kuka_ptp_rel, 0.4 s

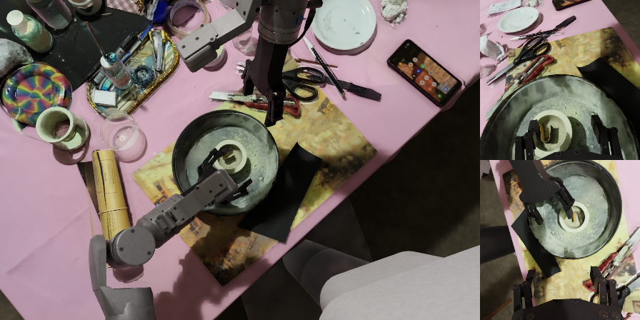R joints 91 5 -110 -62 51 40 72, 365 73 205, -40 25 -88, 92 16 -37, 72. L joints 28 34 -1 -109 0 -1 -57, 291 140 85, 33 -79 -52, -94 -30 -14, 70. Camera 202 167 771, 15 -6 -99, -32 -95 1

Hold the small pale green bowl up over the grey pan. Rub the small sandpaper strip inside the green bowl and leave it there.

R: PTP_REL {A1 0.49, A2 -0.18, A3 -0.98, A4 0.06, A5 0.78, A6 -0.43, A7 -0.38}
R: GRIP(72.4)
L: PTP_REL {A1 5.00, A2 2.74, A3 -7.59, A4 -4.90, A5 -4.90, A6 1.40, A7 -3.10}
L: GRIP(72.4)
